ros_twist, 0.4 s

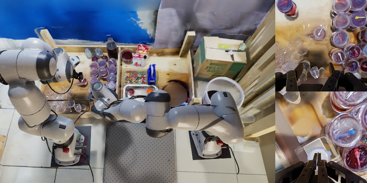R 251 221 62, 0 0 -100, 88 -48 0, 5. L 398 414 208, 0 -1 -100, 0 -100 1, 67. Camera -256 6 1489, 40 -1 -92, -5 -100 -1

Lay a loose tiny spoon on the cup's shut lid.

right_twist: {linear: {x: 0.001, y: -0.002, z: -0.002}, angular: {x: 0.00, y: 0.00, z: 0.00}}
right_gripper: {position: 0.000}
left_twist: {linear: {x: 0.000, y: 0.000, z: 0.000}, angular: {x: 0.00, y: 0.00, z: 0.00}}
left_gripper: {position: 0.067}
